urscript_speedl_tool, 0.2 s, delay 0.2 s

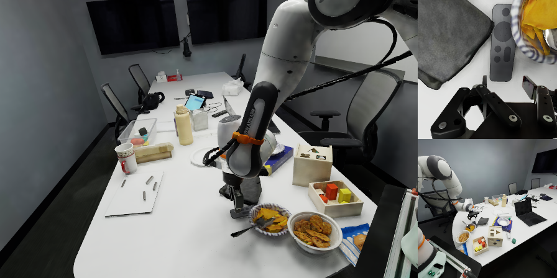R 38 579 634, 0 100 0, 16 0 -99, 64. Camera 630, -4 43 90, 99 10 0

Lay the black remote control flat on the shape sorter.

speedl(in_tool([0.000, 0.000, 0.000, 0.00, 0.00, 0.00]), a=5)
rq_move(69)
